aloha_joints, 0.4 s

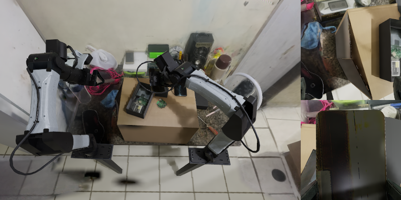R joints 46 94 90 -51 7 38, 312 -20 417, 49 33 -81, 18 -94 -28, 70. L joints 9 72 90 -85 26 14, 250 274 483, 41 -38 -83, -25 -92 29, 97. Camera -174 2 1039, 51 1 -86, 4 -100 1
[0.160, 1.258, 1.573, -1.482, 0.456, 0.249, 0.99, 0.797, 1.642, 1.573, -0.886, 0.120, 0.656, 0.71]

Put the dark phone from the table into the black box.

[0.160, 1.258, 1.573, -1.482, 0.456, 0.249, 1.00, 0.972, 1.738, 1.667, -0.956, 0.326, 1.032, 0.61]
